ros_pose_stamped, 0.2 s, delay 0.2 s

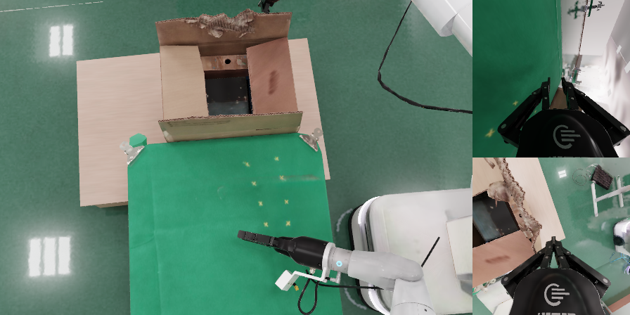R 372 -688 166, 16 -27 -95, -33 -92 21, 0. L 468 -25 91, 86 -30 -41, 38 -14 91, 29. Camera 497 59 1327, -2 -24 -97, -100 6 0
right_pose: {position: {x: 0.3724, y: -0.6883, z: 0.1658}, orientation: {x: 0.975, y: -0.155, z: 0.103, w: 0.122}}
right_gripper: {position: 0.0000}
left_pose: {position: {x: 0.4683, y: -0.0254, z: 0.0906}, orientation: {x: 0.685, y: 0.484, z: 0.315, w: 0.445}}
left_gripper: {position: 0.0295}

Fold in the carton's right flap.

right_pose: {position: {x: 0.3755, y: -0.6259, z: 0.1677}, orientation: {x: 0.979, y: -0.153, z: 0.070, w: 0.118}}
left_pose: {position: {x: 0.4685, y: -0.0254, z: 0.0908}, orientation: {x: 0.685, y: 0.484, z: 0.314, w: 0.445}}
left_gripper: {position: 0.0300}
